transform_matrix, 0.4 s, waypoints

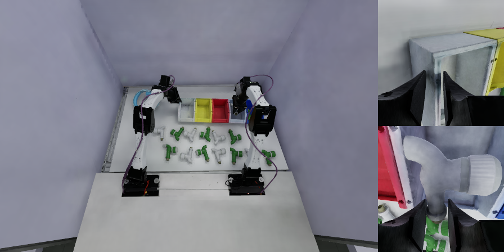R 445 -300 87, 17 12 -98, 1 -99 -12, 27. L 551 95 79, 45 -50 -74, -3 -84 54, 22. Camera -197 32 965, 52 -1 -86, -1 -100 0
right matrix: 0.985 0.008 0.174 0.445 -0.012 -0.993 0.116 -0.300 0.174 -0.117 -0.978 0.087; gripper: 0.027
left matrix: 0.893 -0.033 0.450 0.551 0.219 -0.841 -0.496 0.095 0.394 0.541 -0.743 0.079; gripper: 0.022

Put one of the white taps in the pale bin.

right matrix: 0.987 0.025 0.157 0.443 0.012 -0.996 0.084 -0.304 0.158 -0.081 -0.984 0.031; gripper: 0.010
left gripper: 0.002
